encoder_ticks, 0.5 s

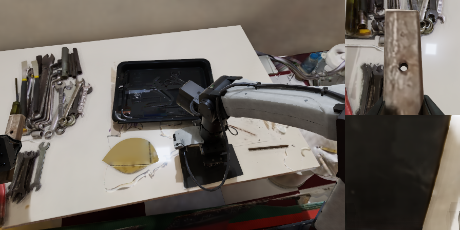R joints 35 111 76 -60 -1 -54, 269 -125 29, -8 -3 -100, 100 -1 -8, 94. L joints 10 63 51 -39 6 7, 303 353 170, 63 0 -78, 0 -100 0, 30. Camera 48 28 614, 52 -10 -85, -18 -98 1
2449,3313,2916,1370,2035,1430,94,2158,2769,2630,1600,2119,2133,30

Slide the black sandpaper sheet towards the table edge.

2453,3327,2895,1387,2012,1421,94,2158,2769,2630,1600,2119,2133,0
